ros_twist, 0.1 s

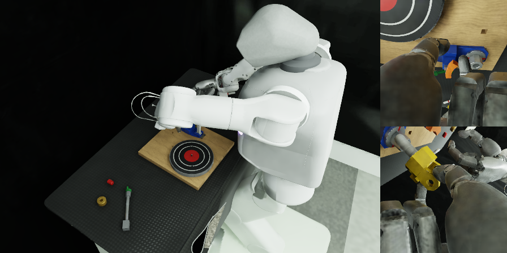R 456 -120 143, 6 84 -54, -97 17 15, 20, tips -41 -82 194, -38 -109 194, -21 -77 97, -3 -80 91, 17 -87 79. L 444 48 118, 0 0 -100, 65 -76 0, 24, tips -43 84 194, -41 113 193, -20 80 101, 0 82 92, 19 85 84. Camera -75 837 1086, 35 -61 -71, -86 -51 1

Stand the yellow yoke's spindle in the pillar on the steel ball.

right_twist: {linear: {x: 0.077, y: 0.134, z: 0.024}, angular: {x: 0.11, y: -0.42, z: 0.11}}
right_gripper: {position: 0.000}
right_thumb: {thumb_x: 0.000, thumb_y: 0.000, thumb_z: 0.000}
right_index: {index_x: 0.000, index_y: 0.000, index_z: 0.000}
right_middle: {middle_x: 0.000, middle_y: 0.000, middle_z: 0.000}
right_ring: {ring_x: 0.000, ring_y: 0.000, ring_z: 0.000}
right_little: {little_x: 0.000, little_y: 0.000, little_z: 0.000}
left_twist: {linear: {x: 0.000, y: 0.000, z: 0.000}, angular: {x: 0.00, y: 0.00, z: 0.00}}
left_gripper: {position: 0.026}
left_thumb: {thumb_x: 0.000, thumb_y: 0.000, thumb_z: 0.000}
left_index: {index_x: 0.000, index_y: 0.000, index_z: 0.000}
left_middle: {middle_x: 0.000, middle_y: 0.000, middle_z: 0.000}
left_ring: {ring_x: 0.000, ring_y: 0.000, ring_z: 0.000}
left_little: {little_x: 0.000, little_y: 0.000, little_z: 0.000}
